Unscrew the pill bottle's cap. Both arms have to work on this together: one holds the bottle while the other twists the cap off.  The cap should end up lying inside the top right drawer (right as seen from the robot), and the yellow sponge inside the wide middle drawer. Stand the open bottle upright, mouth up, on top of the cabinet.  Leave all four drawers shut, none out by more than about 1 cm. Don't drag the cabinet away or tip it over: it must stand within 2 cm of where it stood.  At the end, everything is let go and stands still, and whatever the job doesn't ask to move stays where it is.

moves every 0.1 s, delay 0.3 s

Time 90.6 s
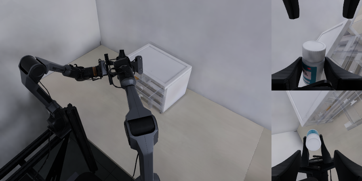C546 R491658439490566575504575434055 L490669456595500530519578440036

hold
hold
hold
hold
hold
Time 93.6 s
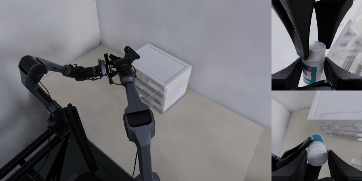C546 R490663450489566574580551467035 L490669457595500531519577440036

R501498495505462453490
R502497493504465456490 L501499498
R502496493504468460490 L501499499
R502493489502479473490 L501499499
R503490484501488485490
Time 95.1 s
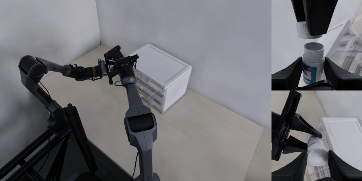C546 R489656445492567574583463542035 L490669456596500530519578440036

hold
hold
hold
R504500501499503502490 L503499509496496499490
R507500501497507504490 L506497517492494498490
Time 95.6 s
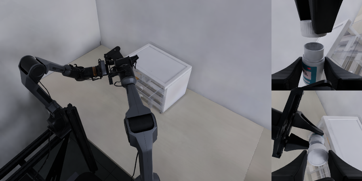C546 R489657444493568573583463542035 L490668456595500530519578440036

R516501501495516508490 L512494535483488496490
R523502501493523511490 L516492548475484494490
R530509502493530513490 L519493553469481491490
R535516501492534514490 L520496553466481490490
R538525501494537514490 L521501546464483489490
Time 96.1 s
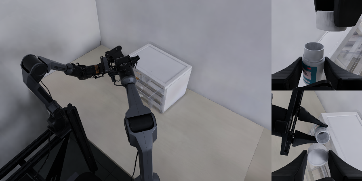C546 R492656444497570571589470533035 L493666465592501540529568433036

R539530500496538513490 L522504540463484488490
R540533499498539512490 L522507531464487488490
R540537497499539511490 L523510525466489489490
R541537496500538510490 L521514520475492492490
R540536495501538510490 L519517517483495494490
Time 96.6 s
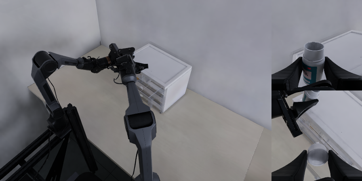C546 R506664442517576563599488488035 L503667482580512559555526420036

R536538497499529509490 L513516512492497497490
R532541499496521508490 L509512509497499499490
R524544503491509508490 L505504504
R517546508489501508490 L503498502
R510541509491497507490 L501495500
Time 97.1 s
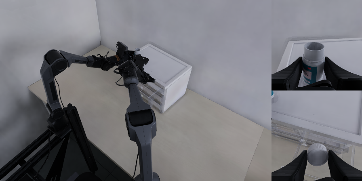C546 R520676440533579552586499448035 L510674488576521561562502422036

R506533510494496506490 L501495500
R503522509498497504490 L501495500
R502515507 L500495500
R501510505 L500496500
R501508504 L500497500
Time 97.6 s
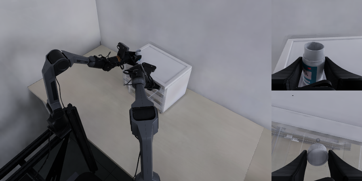C546 R527692441528587541584499446035 L510675489576522561562502422036

R501508503 L500497500
R501507502
R501506502
R501506502
R501505502
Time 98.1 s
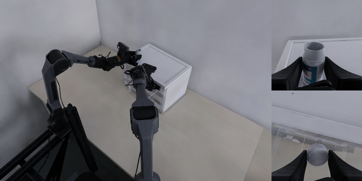C546 R526693442527587542585499447035 L511675489576521561562502422036

R501504501
hold
hold
hold
hold
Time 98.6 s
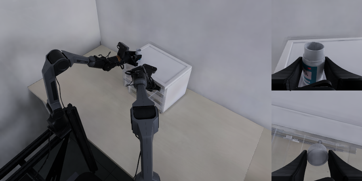C546 R527695442526587541585500447035 L511675489576520561562502422036

R500500500500500500514 L500502500
R500500500500500500514 L500505500
R500499500500500500511 L500506500
L500510500
L499514500
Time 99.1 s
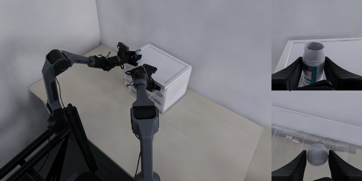C546 R527695442526587541585500447046 L511674489576520561562502422036

L499517499
L499518499
L499518499
L499518500
L499518500
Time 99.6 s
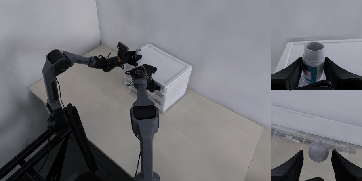C546 R527695442526587541585500447047 L511675489577518561562502422036

L499516500
L499515499
L498515499498500503490
L498515499497500503490
L498515499497500503490
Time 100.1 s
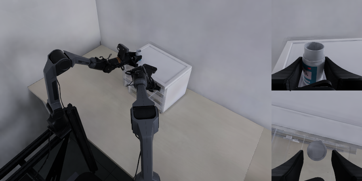C546 R527695442526587541585500447047 L511676489577517562562502422036

L499515499497500503490
L499515499498500503490
L499514499498500503490
L499513499498500503490
L499513500498500503490
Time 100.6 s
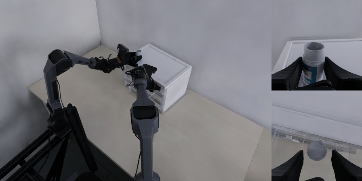C546 R527695442526587541585500447047 L511676489577516562562501422036

L500500500500500500490
L500500500
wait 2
R497492497503502498500 L500501500500500500529
R495484494505505496500 L500501500500500500529
R486469485510509493500 L500499500500500500522
R478457477513511490500 L501489501
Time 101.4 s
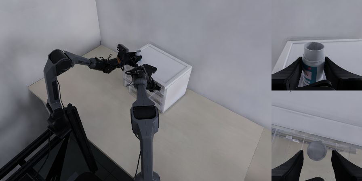C546 R527695442526587541585500447047 L511676489577516562562501422039

R467464465512508491500 L501490501
R460475457509503494500 L501490501
R461500456505502496500 L497490498
R463517460502502498500 L493489495
R480535475501508498500 L484488488
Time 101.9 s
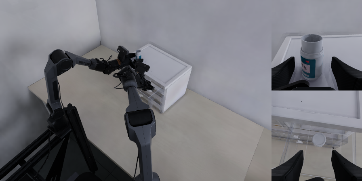C546 R518682435537579549579500439047 L511679488577519561562502421064

R493546488501513498500 L475487481
R511538506501512498500 L467483475
R522529518501509498500 L462480471502500498500
R531514527500504498500 L467480475502500497500
R534503534 L473483481502500497500
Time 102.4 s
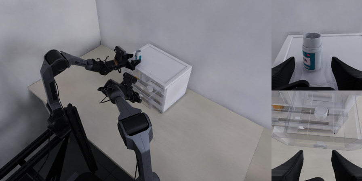C546 R507691423543576548574501433047 L506678484577520561562502421064

R535498537 L484488489
R536498538 L492492495
R533498535 L497494498
R530499532 L498495499
R523499525 L498495499
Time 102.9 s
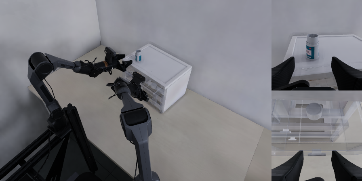C546 R520696433547576544569499428047 L495673476577518561562502421064

R518500521 L498495499
R512500515 L498495499
R509500511 L499497500
R505500506 L500498500
R502500504
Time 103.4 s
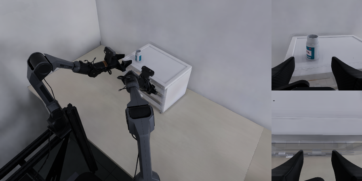C546 R531696444547576544569499428047 L495672476577517561562501421064

R501501503
R501501503
R501500503
R501501503
R501501503
R500500502
hold
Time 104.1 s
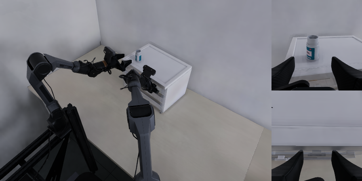C546 R532696445547576544570499428047 L495672476577517561562501421064

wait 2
R495498495
R489497489
R476495476
R464492466
R465491467
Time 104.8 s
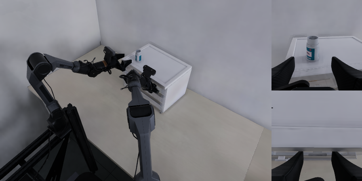C546 R532697445547576545570499428047 L495672476577516561562501421064

R473492471
R487496480
R497498487
R501499491
R501499492
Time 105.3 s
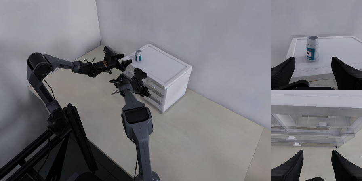C546 R519694437545576547572501430047 L495672476577516561562501421064

R501500492
R501500492
R501499494
R500499497
hold
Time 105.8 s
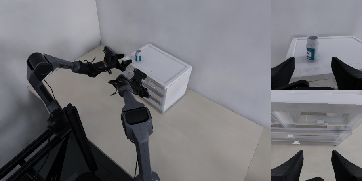C546 R519694435546576546571500429047 L495672476577516561562501421064

hold
hold
hold
hold
hold
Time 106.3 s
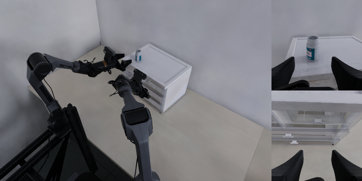C546 R519693434547576546570500429047 L495672476577516561562501421064

hold
hold
hold
hold
hold
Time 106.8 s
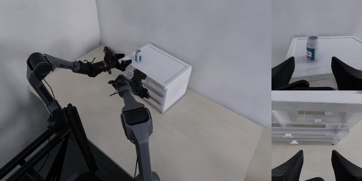C546 R519693434547576546570500429047 L495672476577516561562501421064

hold
hold
hold
hold
hold
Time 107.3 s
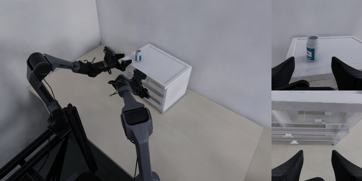C546 R519693434547576546570500429047 L495672476577516561562501421064

done
